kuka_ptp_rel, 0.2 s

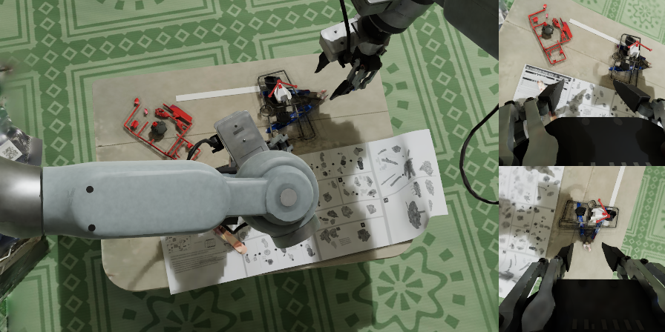R joints 27 67 -93 46 44 13 -64, 577 -131 59, -14 40 -91, 94 33 0, 52. L joints -12 -69 73 -104 -133 -29 -81, 453 21 66, 45 11 -89, 40 -91 9, 85. Camera 131 33 996, 31 -2 -95, -8 -100 0

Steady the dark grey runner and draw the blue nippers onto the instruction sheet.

R: GRIP(52.3)
L: PTP_REL {A1 -2.01, A2 -4.86, A3 5.25, A4 1.40, A5 5.12, A6 -2.26, A7 0.14}
L: GRIP(86.4)
